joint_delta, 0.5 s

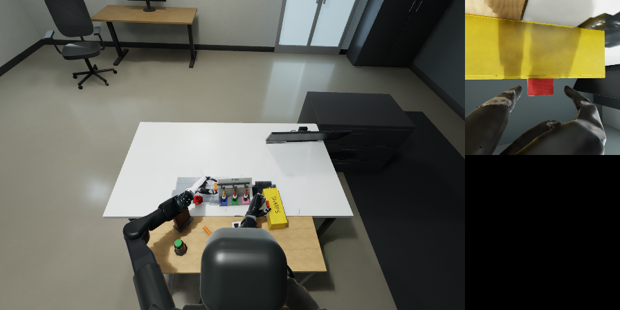R joints -39 0 28 9 -142 -7 61, 543 -153 91, 36 -85 -38, 92 39 1, 55, tips 5 87 180, 5 158 194, -8 97 125, -27 96 127, -46 98 126. L joints -71 45 -77 17 -52 13 14, 586 119 173, 11 -96 -25, 99 11 0, 59, tips 37 85 158, 39 165 168, 38 104 105, 57 107 99, 74 111 95. Camera -47 37 1144, 66 0 -75, 3 -100 3

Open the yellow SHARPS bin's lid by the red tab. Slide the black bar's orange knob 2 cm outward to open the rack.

R503495499498504499498465t500508498i501488499 L490500480499490493510472t500507500i500490500
